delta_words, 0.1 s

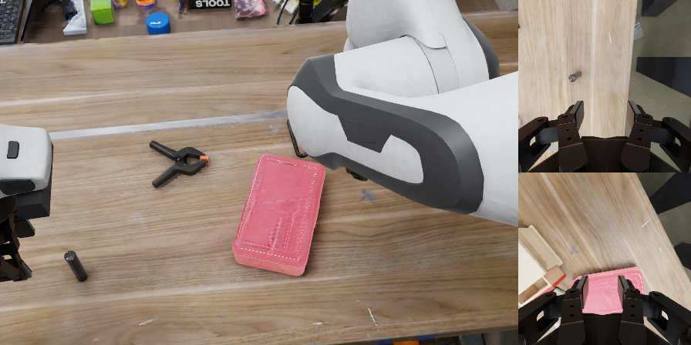R 145 625 465, 6 100 7, -42 9 -90, 35. L -290 629 329, 2 100 0, 16 0 -99, 50. Camera 883, 0 82 58, 100 0 0

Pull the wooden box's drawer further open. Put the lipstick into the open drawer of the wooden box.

R left 20 down 24 away 43 tipaway 1 cw 9 tipright 1 open 1 L right 1 down 22 away 22 tipright 3 open 1
